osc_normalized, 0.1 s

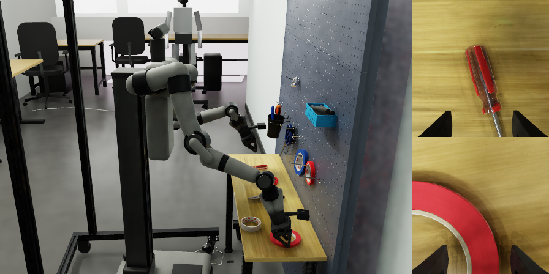R 552 -363 21, 37 -3 -93, -8 -100 0, 42. L 449 308 117, 51 4 -86, 8 -100 0, 39. Base. Camera 358 -1696 907, -7 94 -34, 100 8 0

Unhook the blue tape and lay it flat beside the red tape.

[0.032, 0.032, 0.120, 0.009, -0.087, 0.015, 0.05, 0.000, 0.000, 0.000, 0.000, 0.000, 0.000, 0.12, 0.000, 0.000, 0.000]
